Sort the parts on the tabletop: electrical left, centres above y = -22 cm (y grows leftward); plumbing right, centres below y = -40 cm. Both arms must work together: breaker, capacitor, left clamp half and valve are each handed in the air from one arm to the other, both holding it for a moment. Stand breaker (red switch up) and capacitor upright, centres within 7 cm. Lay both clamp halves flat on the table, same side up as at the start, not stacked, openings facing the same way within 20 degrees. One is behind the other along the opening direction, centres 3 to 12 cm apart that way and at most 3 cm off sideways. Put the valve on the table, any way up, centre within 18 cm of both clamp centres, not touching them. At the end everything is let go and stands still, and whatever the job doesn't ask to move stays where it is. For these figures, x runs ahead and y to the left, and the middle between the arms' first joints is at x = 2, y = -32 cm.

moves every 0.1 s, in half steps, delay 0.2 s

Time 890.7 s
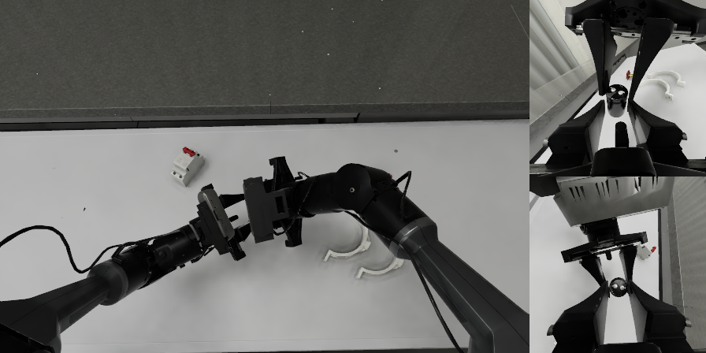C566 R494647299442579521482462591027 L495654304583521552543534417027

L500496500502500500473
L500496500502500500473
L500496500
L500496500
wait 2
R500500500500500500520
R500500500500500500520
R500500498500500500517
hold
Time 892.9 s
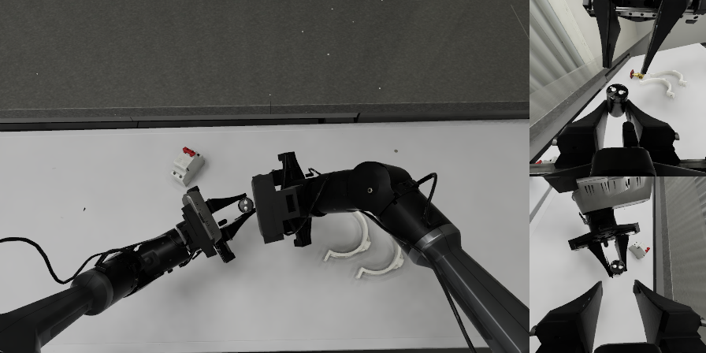C566 R499639297441578522482461590046 L487652305578520559552532421027

R526444491 L436530571478452491490
R524448491 L440534571479452489490
R524454491 L445542567477454489490
R518474493 L447548559477454489490
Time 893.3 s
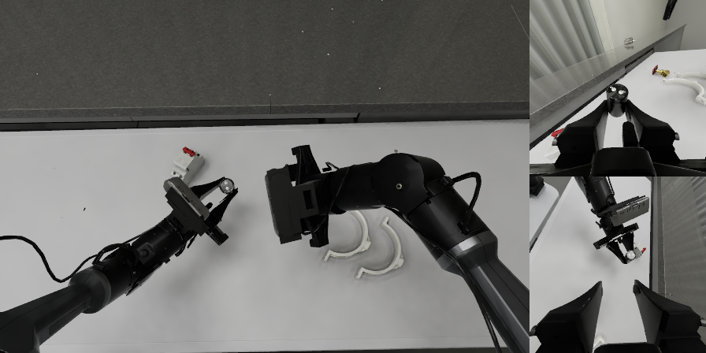C566 R503629296441578522482460590046 L478654315561523576572522435027

R510490497 L451552554475456489490
R504502500 L458562548475460487490
R504506502 L462564542477464489490
R502504504 L477550527484476491490
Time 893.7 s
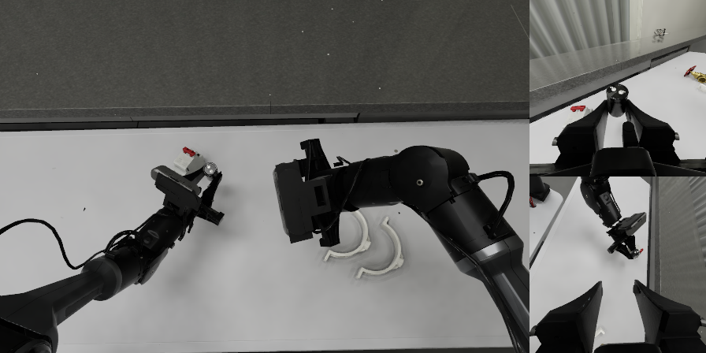C566 R505625295441578522482461590046 L468663325539531587590508457027

R502504504 L485546517488482493490
R502504502 L493544512492488496490
R502506502 L495540512492490498490
R500508502 L497532512496494498490
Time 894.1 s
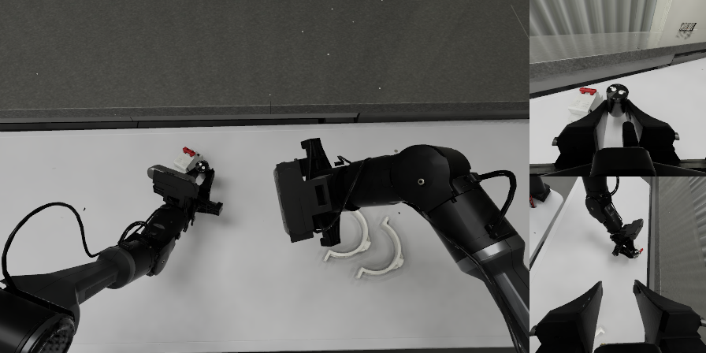C566 R505625295441578522482461590046 L464671328529537588595501469027

R500506502 L501520510
R500504502 L506516506
L508514506
L508514506
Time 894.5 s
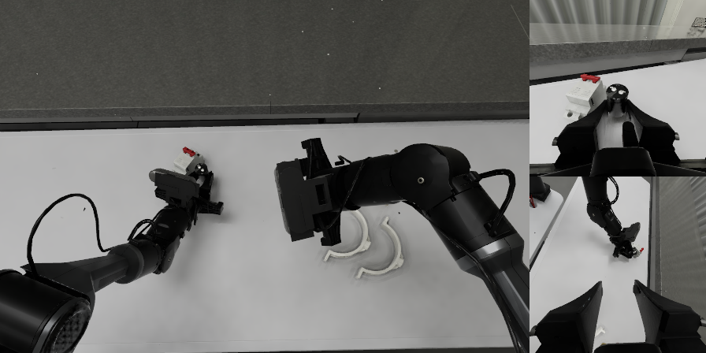C566 R505625295441578521482462591046 L463675328526539589596500472027

L508516504
L508516504
L508514504
L508506504
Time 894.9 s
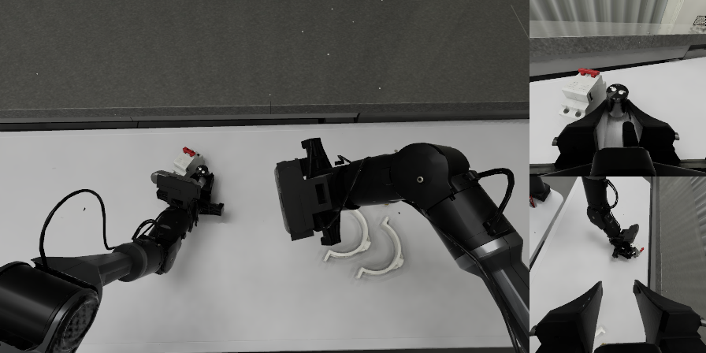C566 R505625295441578521482462591046 L463678329526538589596500472027

L508500504
L508498504
L508498502
L508498502
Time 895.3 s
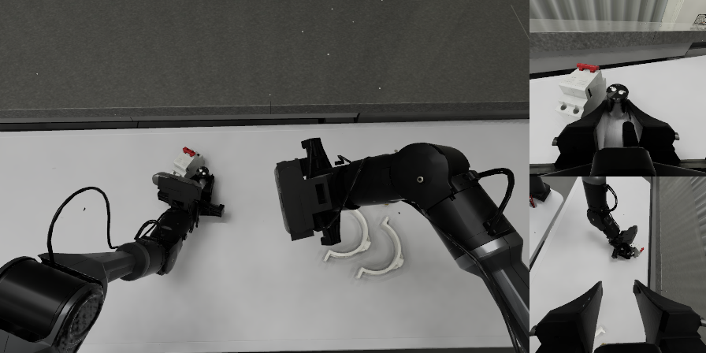C566 R505625295441578521482462591046 L463679329526538589596500472027

L508498502
L506498502
L504500500
hold
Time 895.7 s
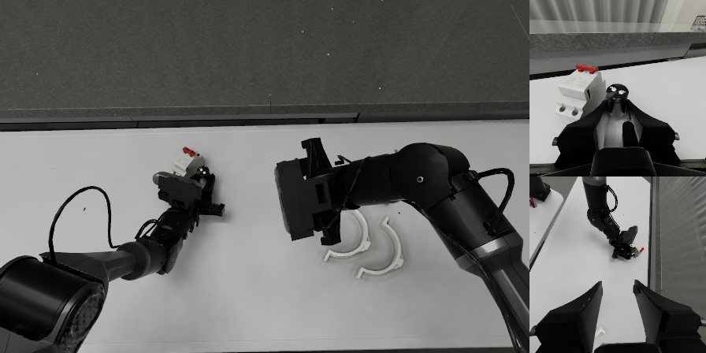C566 R505625295441578521482462591046 L463679329526538589596500472027

hold
hold
hold
L498506500
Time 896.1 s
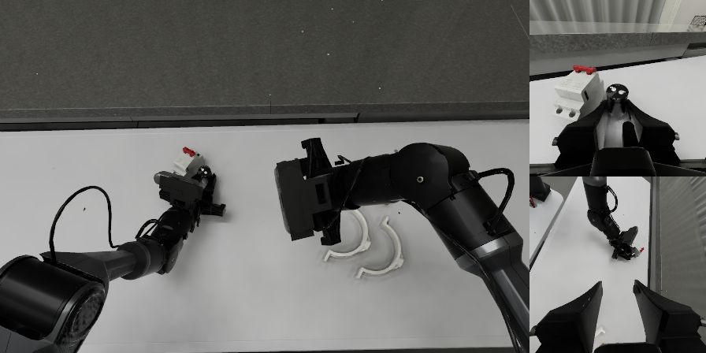C566 R505625295441578521482462591046 L464679329527537589596500471027

L498512498
L498516498
L498516498
L498512498
L500506498
L500502498498500500516
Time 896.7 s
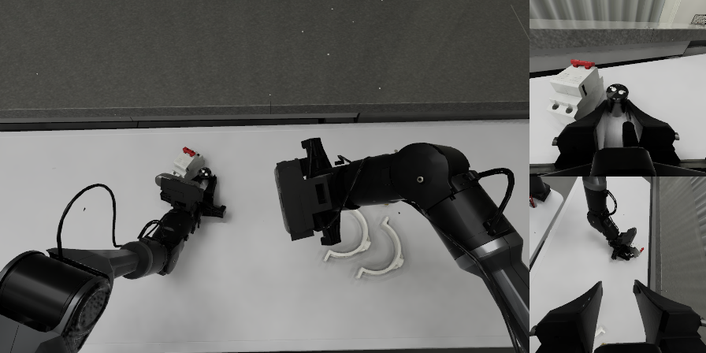C566 R505625295441578521482462591046 L464681329527537589596500470027

L500500498498500500516
L498500498498500500514
hold
hold
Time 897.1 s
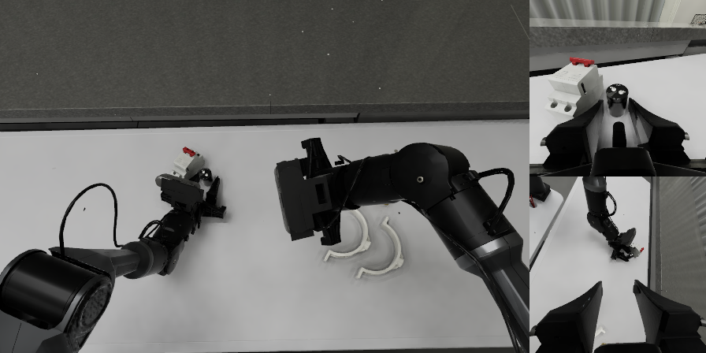C566 R505625295441578521482462591046 L464682329528537589595500470042

hold
hold
hold
hold
L497486488
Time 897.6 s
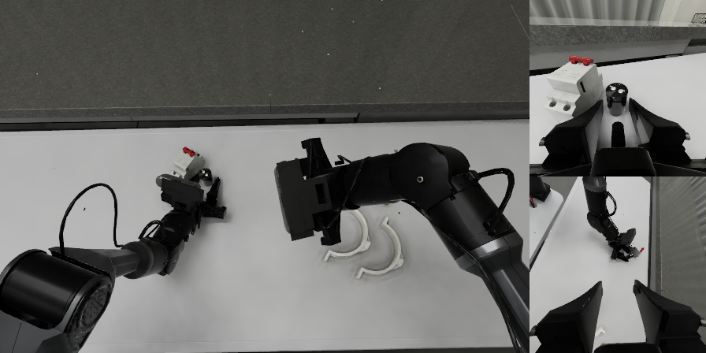C566 R505625295441578521482462591046 L464682329528538588595500470042

L493474476
L488466463
L486464457
L486460457
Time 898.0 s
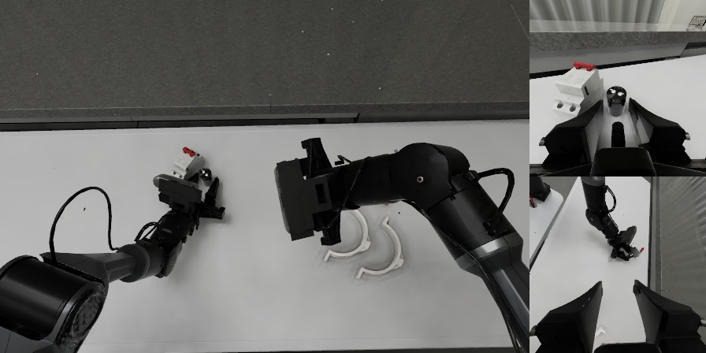C566 R505625295441578521482462591046 L463677326528537589595500470042

L486458459
L488456465
L490456469
L489462471
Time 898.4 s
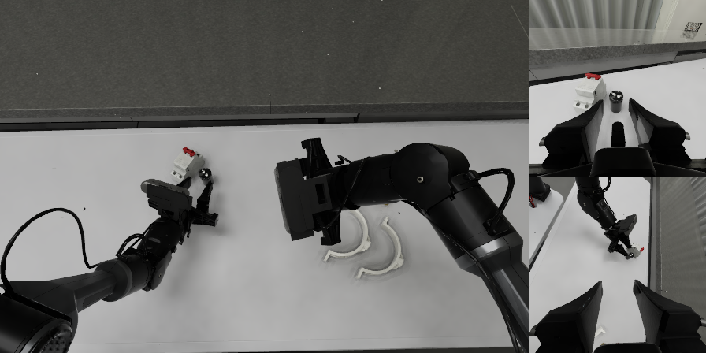C566 R505625295441578521482462591046 L461668320528536589595499470042

L489468471
L491488480494500504500
L493504488494500504500
L494514494
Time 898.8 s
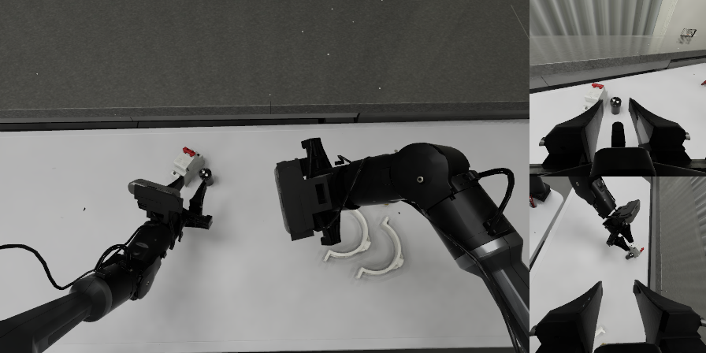C566 R505625295441578521482462591046 L460660317528536589595499470042

L496516496
L498516496
L498516496
L498514498
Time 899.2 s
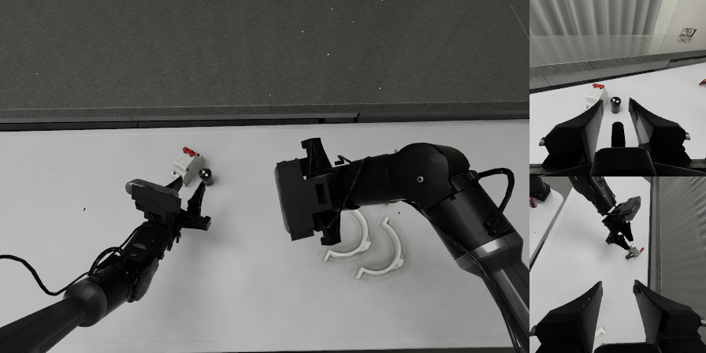C566 R505625295441578521482462591046 L460660316528537589595499470042

L498512498
L498512498
L498510498
L500508500
hold
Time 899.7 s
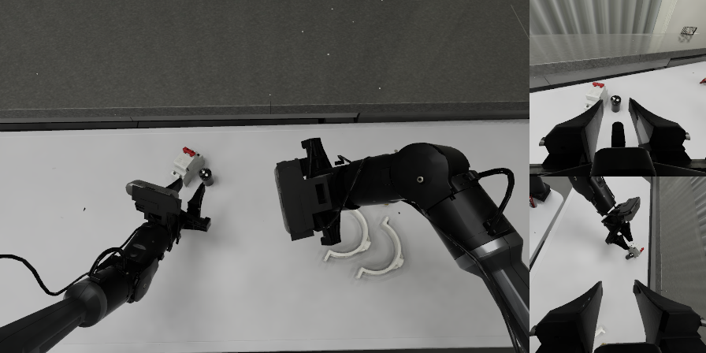C566 R505625295441578521482462591046 L460661316528538588595500470042

hold
hold
hold
hold
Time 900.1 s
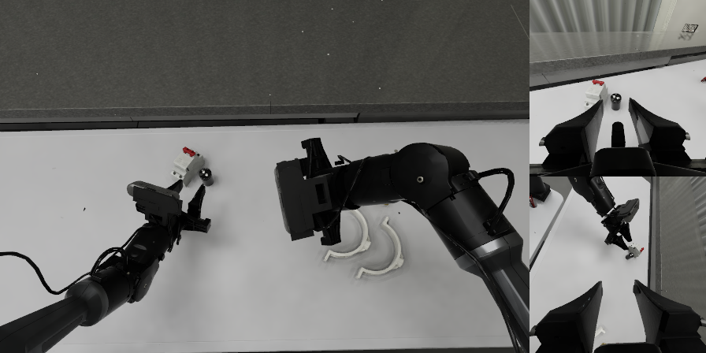C566 R505625295441578521482462591046 L460662316528539588595500470042

hold
hold
hold
hold
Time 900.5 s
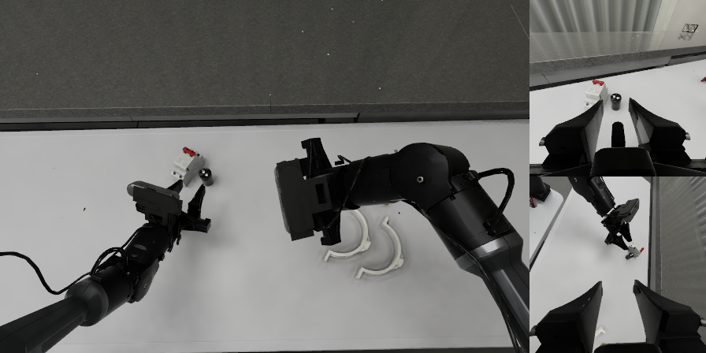C566 R505625295441578521482462591046 L460662316528539588595500470042

hold
hold
hold
hold
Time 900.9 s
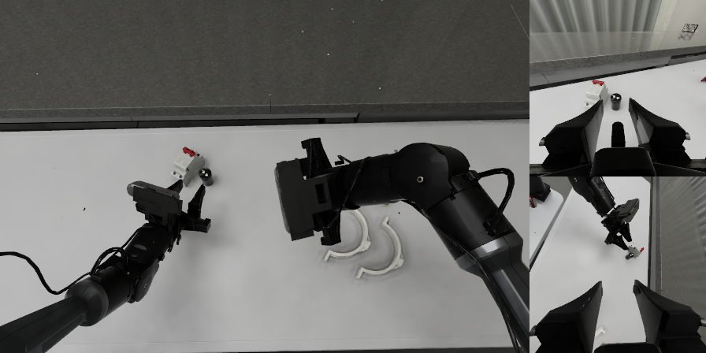C566 R505625295441578521482462591046 L460662316528539588595500470042

hold
hold
hold
hold
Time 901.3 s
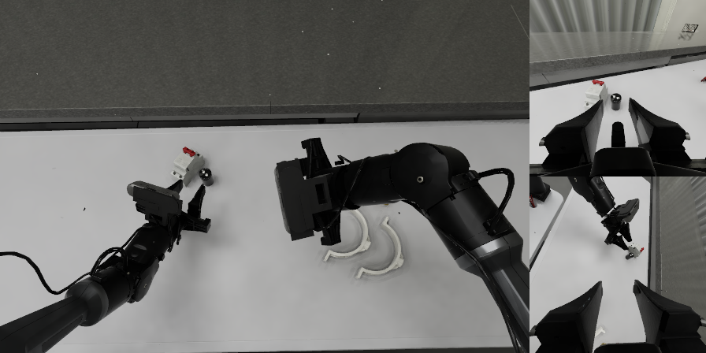C566 R505625295441578521482462591046 L460662316528539588595500470042

done
